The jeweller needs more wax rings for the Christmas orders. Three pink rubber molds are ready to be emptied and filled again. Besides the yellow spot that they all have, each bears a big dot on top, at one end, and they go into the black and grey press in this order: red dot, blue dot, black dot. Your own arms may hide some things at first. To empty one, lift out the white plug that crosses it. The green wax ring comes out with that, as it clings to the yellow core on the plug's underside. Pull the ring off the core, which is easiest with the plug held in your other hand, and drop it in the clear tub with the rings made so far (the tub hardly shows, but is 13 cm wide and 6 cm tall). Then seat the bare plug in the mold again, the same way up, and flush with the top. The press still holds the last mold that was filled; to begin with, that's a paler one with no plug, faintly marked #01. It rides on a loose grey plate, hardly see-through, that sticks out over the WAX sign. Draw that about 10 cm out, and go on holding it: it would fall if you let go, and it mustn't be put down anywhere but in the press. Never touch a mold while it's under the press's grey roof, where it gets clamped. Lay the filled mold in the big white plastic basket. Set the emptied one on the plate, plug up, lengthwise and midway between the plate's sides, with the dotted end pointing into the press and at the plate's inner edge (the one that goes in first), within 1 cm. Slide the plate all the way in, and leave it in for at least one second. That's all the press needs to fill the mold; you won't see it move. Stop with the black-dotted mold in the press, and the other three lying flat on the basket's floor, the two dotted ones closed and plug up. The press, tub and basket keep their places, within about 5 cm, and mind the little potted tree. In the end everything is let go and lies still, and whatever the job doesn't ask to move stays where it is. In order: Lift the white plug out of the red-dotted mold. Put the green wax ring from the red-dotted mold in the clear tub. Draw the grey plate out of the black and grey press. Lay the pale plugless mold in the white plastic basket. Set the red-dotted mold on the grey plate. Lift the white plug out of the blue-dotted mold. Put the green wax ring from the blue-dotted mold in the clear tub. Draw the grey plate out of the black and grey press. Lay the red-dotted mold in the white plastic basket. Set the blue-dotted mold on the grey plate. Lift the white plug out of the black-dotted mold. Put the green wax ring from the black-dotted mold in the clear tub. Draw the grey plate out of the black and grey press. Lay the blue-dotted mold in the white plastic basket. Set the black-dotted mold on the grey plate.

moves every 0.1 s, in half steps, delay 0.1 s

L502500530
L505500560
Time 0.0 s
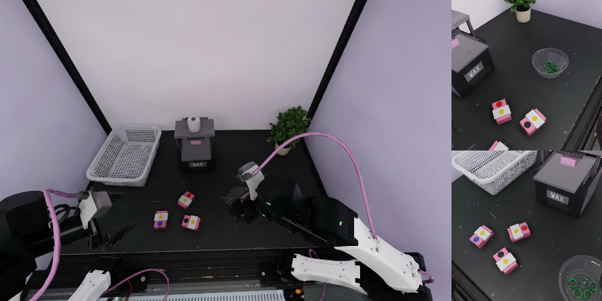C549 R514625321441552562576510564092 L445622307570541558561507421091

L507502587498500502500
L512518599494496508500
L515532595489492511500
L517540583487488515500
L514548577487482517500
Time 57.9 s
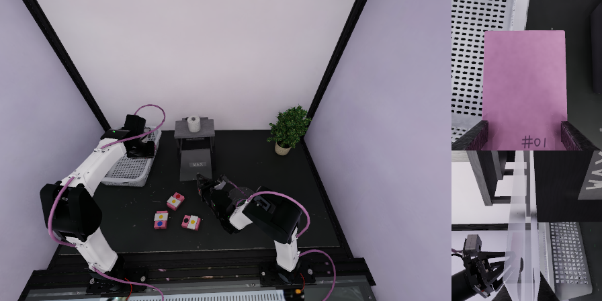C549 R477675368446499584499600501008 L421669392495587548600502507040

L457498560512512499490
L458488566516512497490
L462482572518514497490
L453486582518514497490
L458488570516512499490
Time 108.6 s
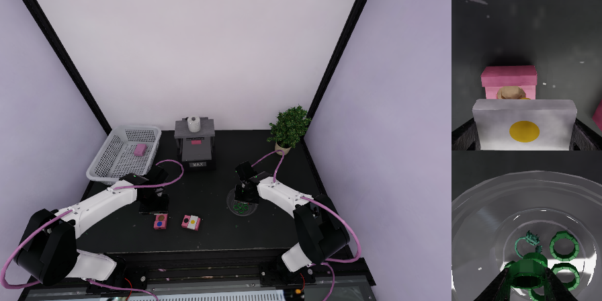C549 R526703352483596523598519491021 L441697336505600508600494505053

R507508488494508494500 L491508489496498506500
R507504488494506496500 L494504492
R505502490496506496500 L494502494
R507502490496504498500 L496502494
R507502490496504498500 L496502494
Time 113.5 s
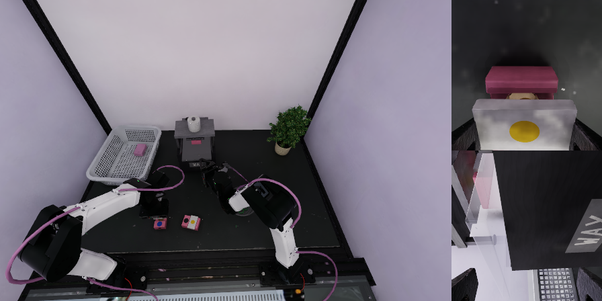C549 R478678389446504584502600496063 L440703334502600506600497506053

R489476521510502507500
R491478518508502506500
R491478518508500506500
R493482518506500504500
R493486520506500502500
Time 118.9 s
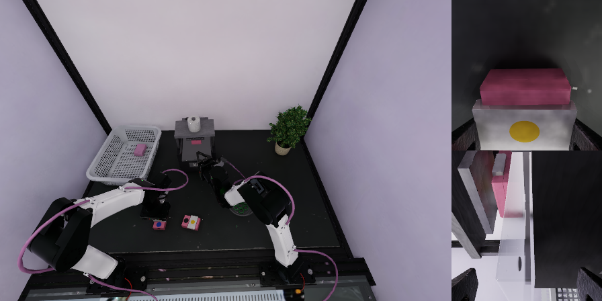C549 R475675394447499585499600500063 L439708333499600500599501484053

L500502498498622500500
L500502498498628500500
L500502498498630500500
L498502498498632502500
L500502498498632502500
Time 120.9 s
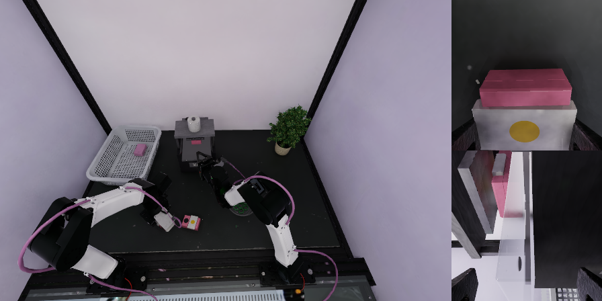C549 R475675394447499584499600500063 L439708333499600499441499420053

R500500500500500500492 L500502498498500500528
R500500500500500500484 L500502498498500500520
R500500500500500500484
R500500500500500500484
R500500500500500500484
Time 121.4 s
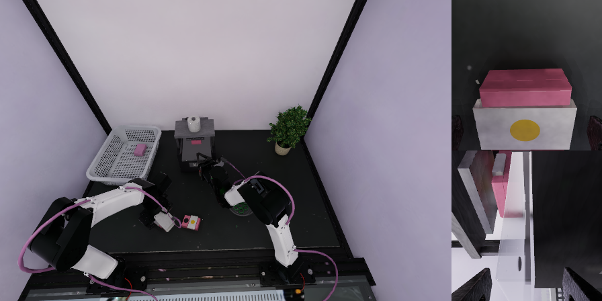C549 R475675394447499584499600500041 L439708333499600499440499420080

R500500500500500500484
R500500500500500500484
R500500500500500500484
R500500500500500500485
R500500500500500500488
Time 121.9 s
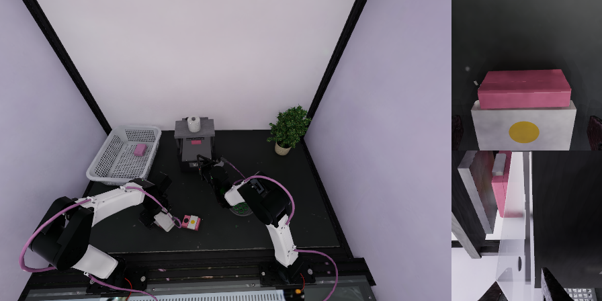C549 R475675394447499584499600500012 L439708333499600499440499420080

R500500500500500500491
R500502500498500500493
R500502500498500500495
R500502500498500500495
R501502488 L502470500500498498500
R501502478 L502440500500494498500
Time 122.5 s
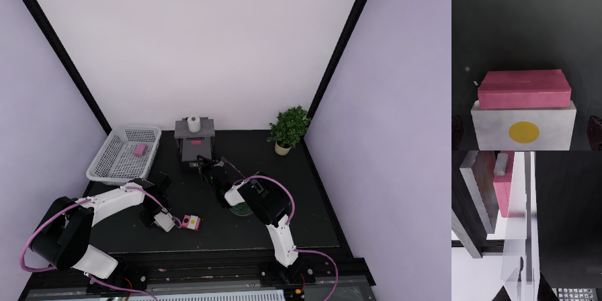C549 R475674394447499584498600501008 L439708333499600499440498420080

R504502472 L502420502500494496500
R509502452 L507412510506478492500
R508502432 L509416511507464488500
R511500418 L509428511505450486500
R511500414 L511432517507444484500
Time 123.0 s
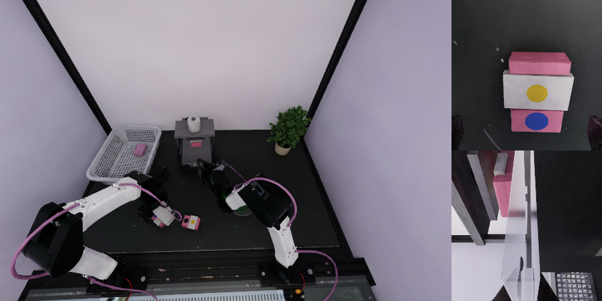C549 R476675386446498584498600501008 L441696336502600501448502415080

R513498417 L515432523507440482500
R513498417 L517430527509438480500
R513498417 L520428531511436481500
R513498417 L520430531511436481500
R511498443 L520430531511436481500
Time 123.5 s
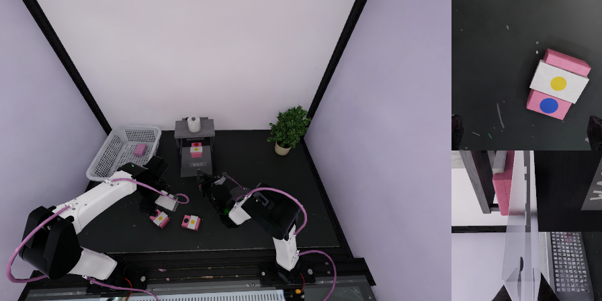C549 R477675370446499584499600501008 L444687341508599507478508403080

R510496469 L522430531511436479500
R506498500 L524430533513436479500
R505502516 L526430534513436479500
R503502516 L528430536513436479500
R501500512 L528430538513436479500
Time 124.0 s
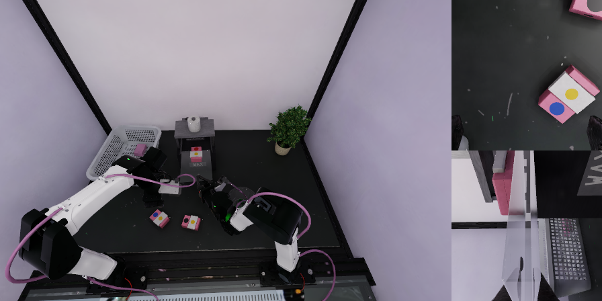C549 R478675367446499584499600501008 L446677347513598515514514402080

R501500512 L530434536513438481500
R501500512 L532438536513438481500
R501500512 L530442540513438483500
R501500512 L530446542511436483500
R501500512 L529446546513436485500
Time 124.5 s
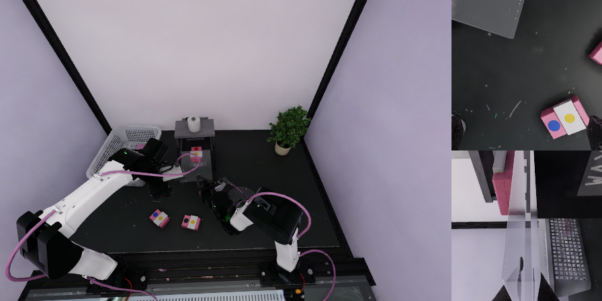C549 R478675367446499584499600501008 L452667352516595526546516413080

R499502510 L531446546513436485500
R500502506 L532446544513436485500
L534448544515436483500
L533450546515434483500
L533452546515434483500
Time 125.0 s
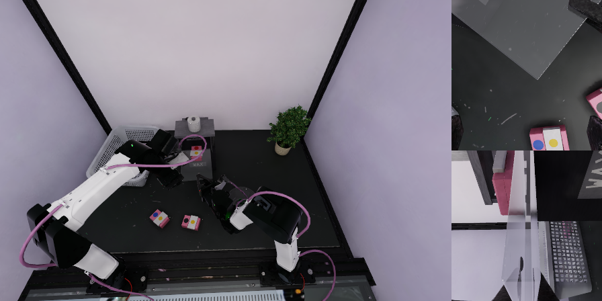C549 R478675368446499584499600501008 L459660359513593535572515433080

L537452548515434483500
L537456546517434483500
L540462544517434483500
L542466544517434483500
L542476544517432483500
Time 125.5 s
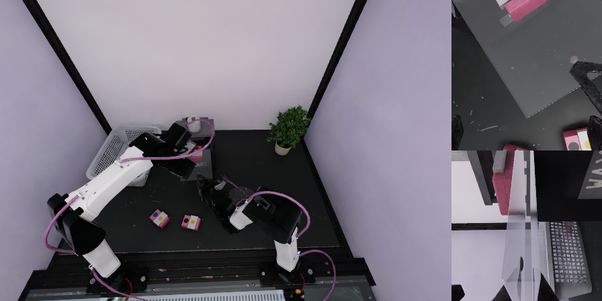C549 R477675368446499584499600501008 L467656366507590542591512461080

L541484546517432483500
L536498544519432483500
L532506544519432483500
L517516559519442485500
L506514572521452485500
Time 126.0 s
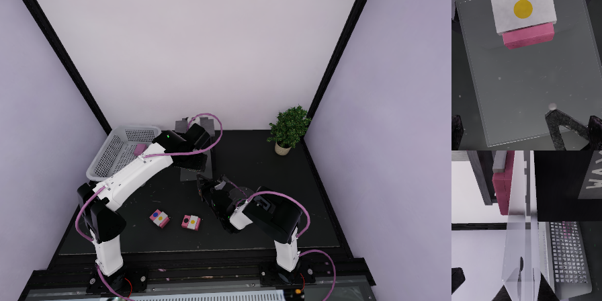C549 R477675368446499584499600501008 L475660372497589546600507493080

L498508572521464487500
L498478566525472485500
L495452562529478486500
L495436556531482486500
L495440546529486488500
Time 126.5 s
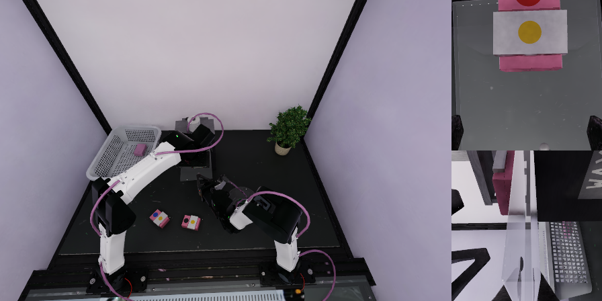C549 R477675368446499584499600501008 L476663378495587549600502505080

L496454538523488491500
L494462530518488493500
L495470524516490495500
L495480518512490497500
L493488514510492499500
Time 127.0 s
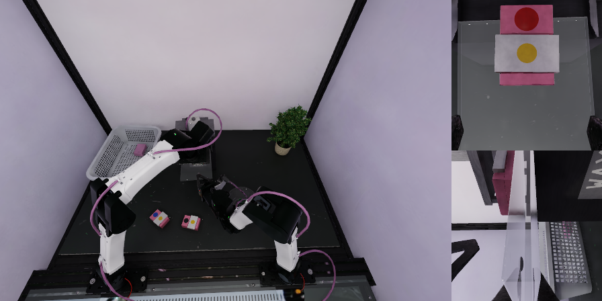C549 R477675368446499584499600501008 L476661380496586552600500506080

L493492512508492500500
L494498508506492502500
L494502506504494502500
L494504504504494502500
L494504506504494502500
L494502506506494502500
L494498508506494502500
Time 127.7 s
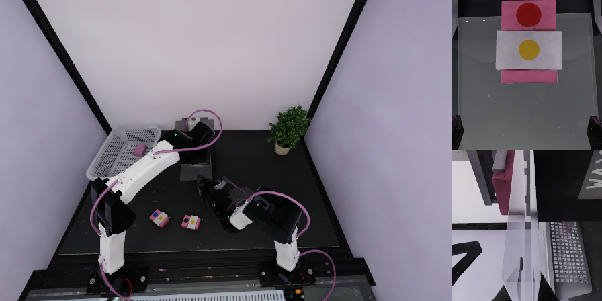C549 R477675368446499584499600501008 L476662379496586551600501507080

L493498510506494500500
L493494512508492500500
L495494510508494500500
L495494510508494500500
L495494510508494500500
L495494512508492500500
L495492512508494500500
L493492512508492500500
L493492512508492500500
L495492512508494500500
L495522520504494502500
L492548530500494506500
L494556530500494506500
L498552534502494504500
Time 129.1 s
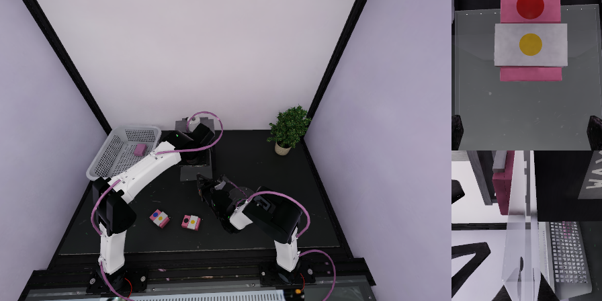C549 R477675368446499584499600501008 L476667380493588547600504507080

L498536538506496500500
L500518538510498497500
L498516538512498497500
L496522534508498498500
L494530532506498500500
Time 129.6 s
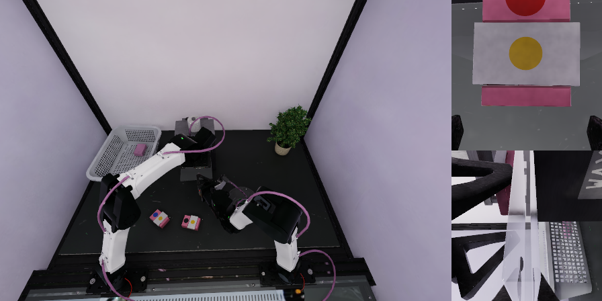C549 R477675368446499584499600501008 L476672383493587549600504507080

L491528524
L491528520
L495506514504498500500
L499482510508500498500
L497484510508500498500
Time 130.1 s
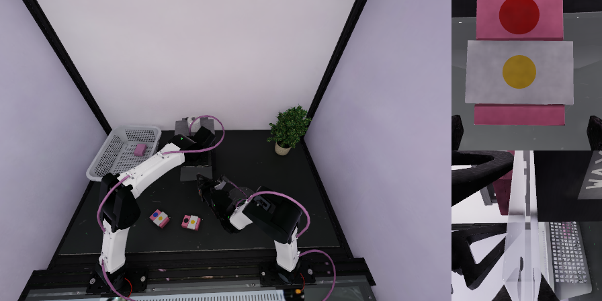C549 R477675368446499584499600501008 L477672385495586550600502507080

L497484510508498498500
L497484510508498498500
L497484510508498498500
L497484510508498498500
L497484510508498498500
L497484510508498498500
L497484510506498498500
L497484510506498498500
L497484510506498498500
L497484510506498498500
L497484510506498498500
L497486510506498498500
L495480512508498498500
L491476516510498499500
L491476514508498498500
L493478512508498498500
L496482506506500498500
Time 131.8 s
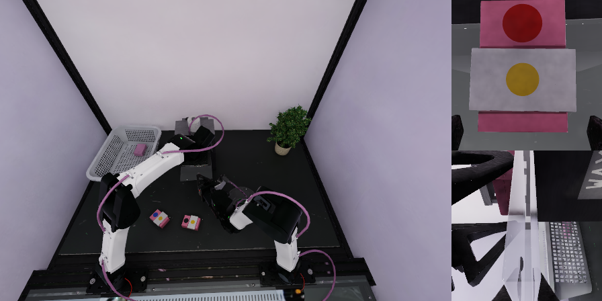C549 R477675368446499584499600501008 L476672386494586551600502507080

L500486502
L500486502
L500488500
L498488500
L498488498
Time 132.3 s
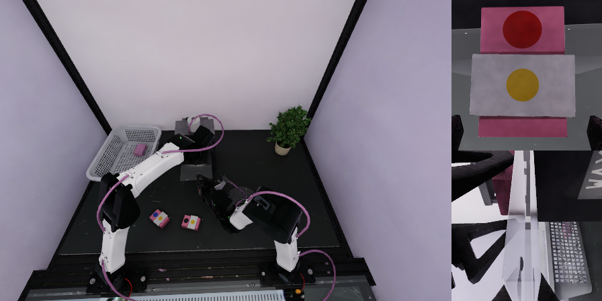C549 R477675368446499584499600501008 L476672387495585552600502507080

L498490498
L498490498
L496490498
L496490498
L496490498
L496490498
L496490496
L496490496
L496490498
L496486496
L496482494
L496482494
L496482494
L496486496
L496488496
L496488496
L496488498
L498488496
L498488496
L496488496
L496488496
L498488496
L498488496
L496488496
L496488496
L498488496
L498488496
L498488496
L496482494
L494476492
L494476492
L494476492
L496482494
L496488496
L496490496
L498494496
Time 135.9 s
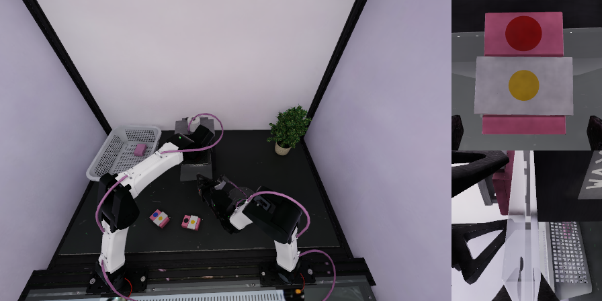C549 R477675368446499584499600501008 L476671387495585553600501507080

L498496496
L498496496
L498496496
L498496496
L498496496
L498496496
L498496496
L498496496
L498496496
L498496496
L498496498
L496496498500498500492
L498496498500498500492
L498498498500500500484
L500498498500500500484
L498498498500500500484
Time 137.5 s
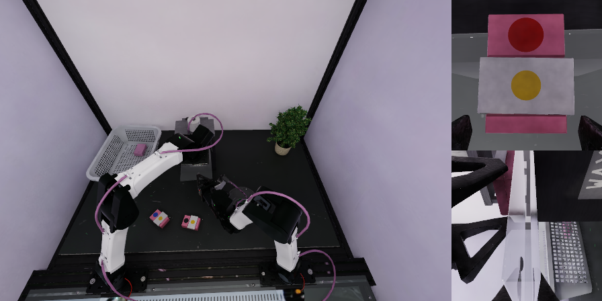C549 R477675368446499584499600501008 L476670387495585553600501507060

L498498498500500500484
L498498498500500500484
L500498498500500500484
L500498496498500500484
L500498496498500500492
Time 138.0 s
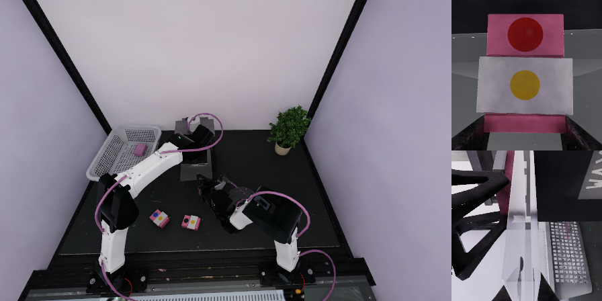C549 R477675368446499584499600501008 L476670387495585553600501507046

L500498498500500500492
L500498498500500500492
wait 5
L499482486
L501468474
L476446457
L455428447
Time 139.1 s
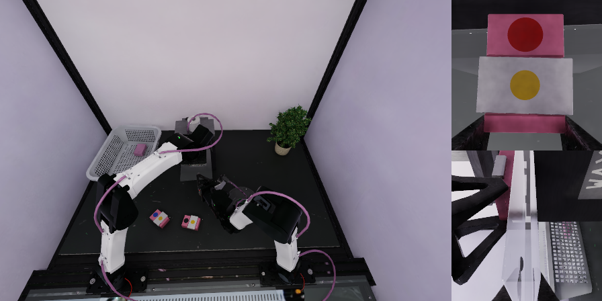C549 R477675368446499584499600501008 L474669384494586551600503507046

L432438458504502498490
L415462475
L410494495
L433512512
L443520521498506498490
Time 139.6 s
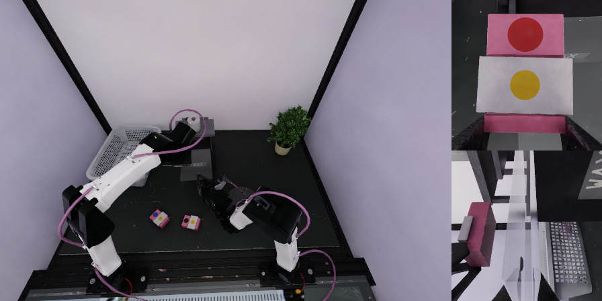C549 R477675368446499584499600501008 L457660377492585552600504509046

L449516523502510494490
L435514524502512492490
L447504523506510492490
L448502531508510492490
L454508531508512492490
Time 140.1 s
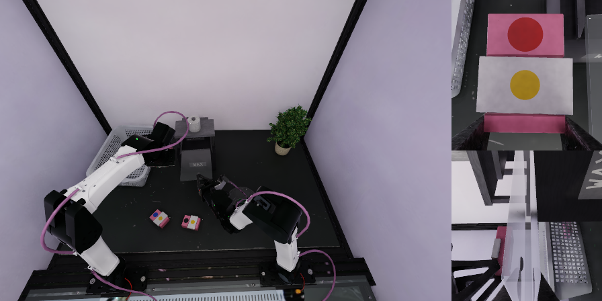C549 R477675368446499584499600501008 L443663378492586551600504509046

L442518533504512492490
L452514531504510494490
L448512535506510494490
L452514535508512492490
L440520535508514492490
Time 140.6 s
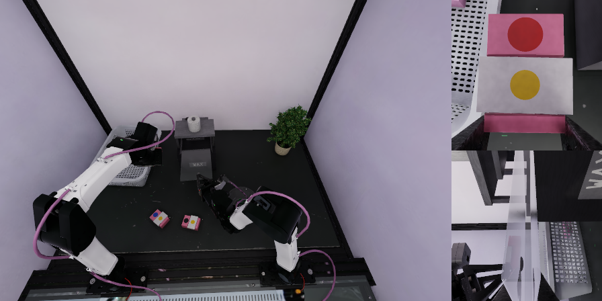C549 R477675368446499584499600501008 L430667381494587550600504506046

L450514533508512492490
L450512537510512495490
L454512541510514495490
L443520543510514495490
L452520537508512494490
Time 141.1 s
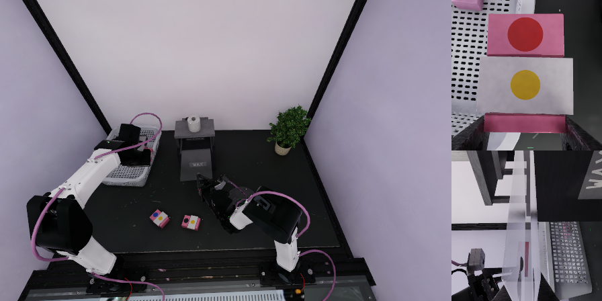C549 R477675368446499584499600501008 L416671384495586551600503505046

L448528541506512494490
L451536543504514494490
L441546549504514492490
L449546543502510494490
L449548545502512494490
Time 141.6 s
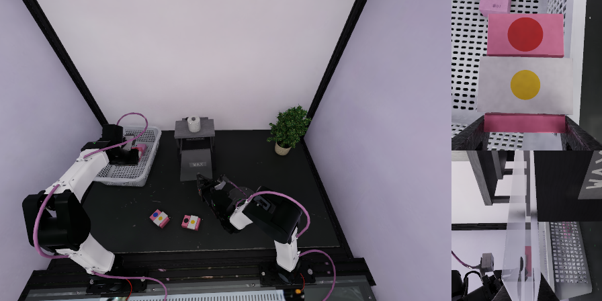C549 R477675368446499584499600501008 L402675387495586551600503505046

L453548545504514494490
L441552551506514492490
L449544547506512494490
L447544549508512494490
L451542553510514495490
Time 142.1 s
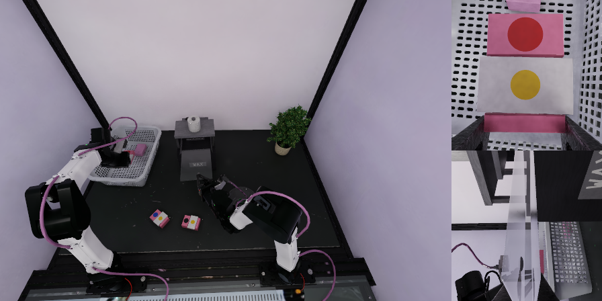C549 R477675368446499584499600501008 L390683389496587549600503504046

L443544559510514493490
L449536555510512495490
L451540555512512495490
L459542556514512495490
L461546556514514495490
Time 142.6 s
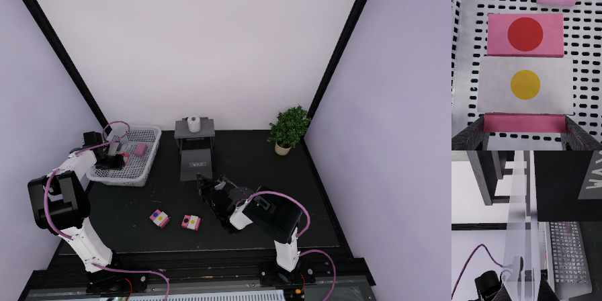C549 R477675368446499584499600501008 L379693393498587549600502501046

L459546554512510495490
L471544546512510495490
L486536543512510495490
L496530540514510495490
L500530536512510495490
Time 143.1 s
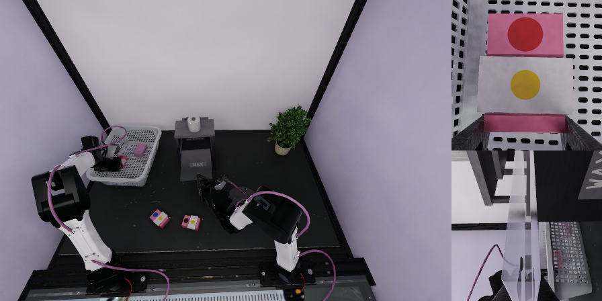C549 R477675368446499584499600501008 L374699396499587549600502499046

L500532530510508495490
L501534524508508492490
L503538520506506492490
L505542516504506492490
L505546514504506492490
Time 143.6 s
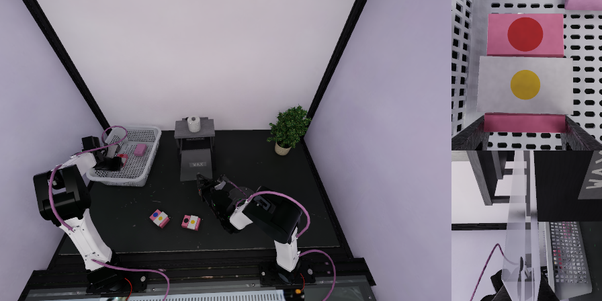C549 R477675368446499584499600501008 L373701398498585552600503499046

L505548512503506490490
L507542512503506490490
L507534514504506492490
L505528514504506492490
L505528512504506492490
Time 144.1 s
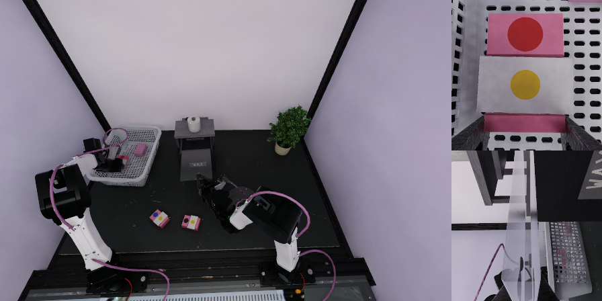C549 R477675368446499584499600501008 L373703398498586552600503498046

L507526512504506492490
L507526512504506492490
L507526512504506492490
L507526512504506492490
L507526512503506490490
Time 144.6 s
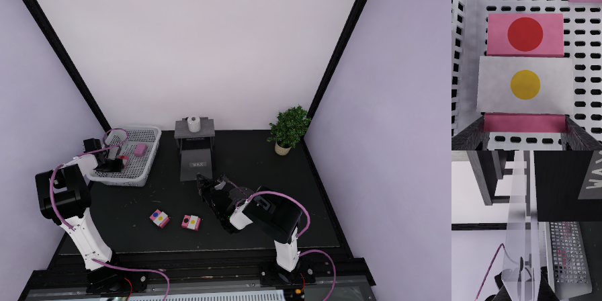C549 R477675368446499584499600501008 L373703398498585552600503498046

L507526512503506490490
L507526512503506490490
L507526512503506490490
L507524512502506492490
L507526510502506492490
L505522510502504492490
L503512512504504494490
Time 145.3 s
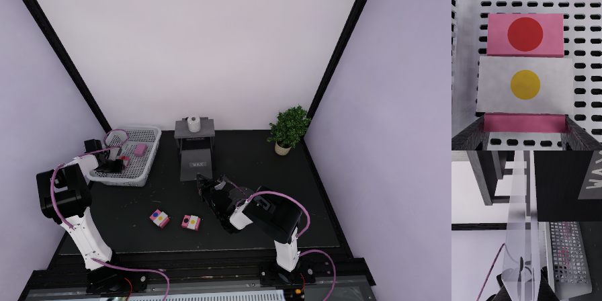C549 R477675368446499584499600501008 L374705398500586551600502498046

L503510512506504494490
L503510512504504494490
L503510512504504494490
L503510510504504494490
L503512510504504494490
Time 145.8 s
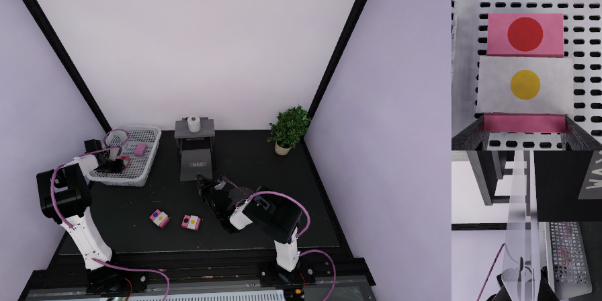C549 R477675368446499584499600501008 L374705398500585552600502497046

L501510510504504494490
L501512510504504494490
L501510510504504496490
L503512510504504496490
L503512510504504496490
L503512510504504496490
L505512510504504494490
L505512510502504494490
L504512508502502496490
L504510506
L502508506
L502508506
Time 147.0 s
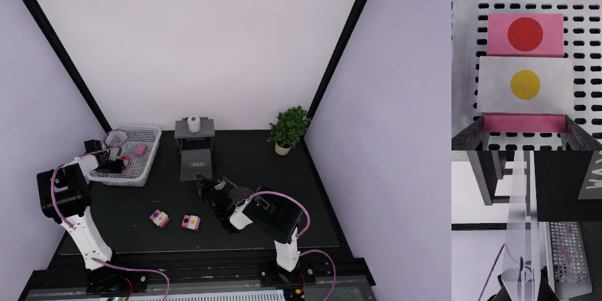C549 R477675368446499584499600501008 L374705399501585553600501497046

L502514506
L504522506
L504522506
L504522504
L504518504500502496520
L504514504502502496520
L504512504502502496516
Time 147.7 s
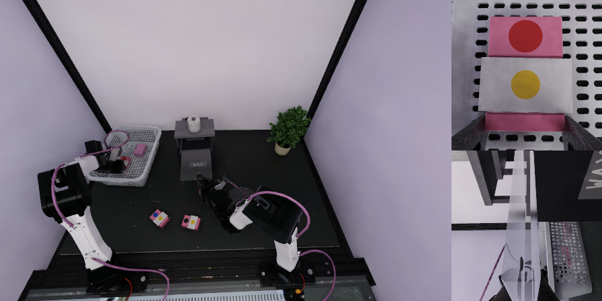C549 R477675368446499584499600501008 L374706400500584554600502497064

L504514500
L506516498
L506518496498502494500
L507472488496502494500
L505426478496502496500
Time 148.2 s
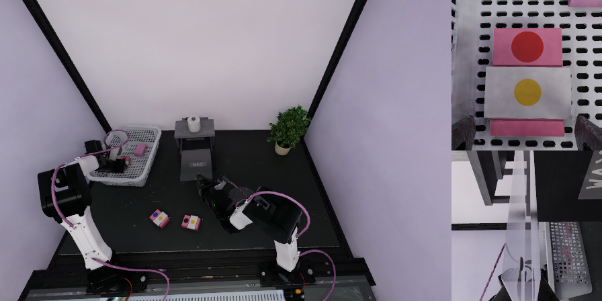C549 R477675368446499584499600501008 L374706400501584554600501497064

L524388463496490496500
L540350458502478498500
L538368470506478500500
L550404465504476498500
L563454455496476496500
